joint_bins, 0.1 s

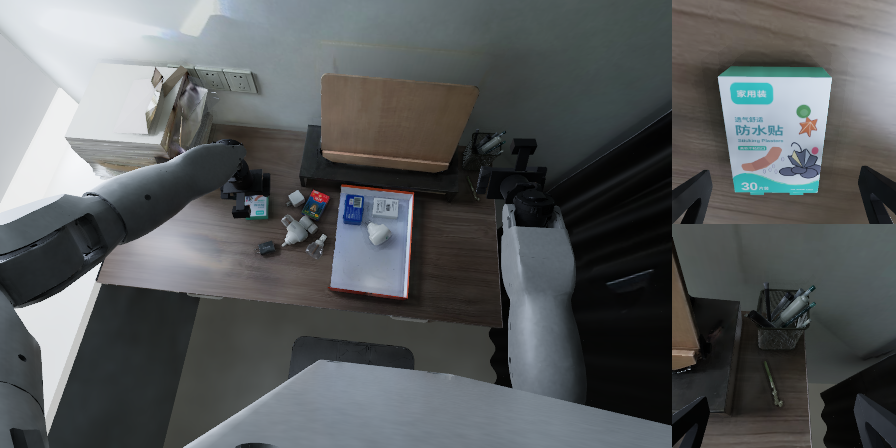R joints 6 -8 -1 97 0 -39 -1, 595 -297 234, 79 -10 -61, -1 -99 15, 89. L joints 40 45 -77 -62 -69 -44 34, 547 361 62, 1 0 -100, -16 99 0, 88. Torso joints -61. Base. Head 5 69. Camera 155 64 945, 35 4 -94, 10 -99 -1

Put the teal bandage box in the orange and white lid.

128 128 128 128 128 128 128 253 131 127 117 129 133 130 126 253 128 128 128 128 128 128
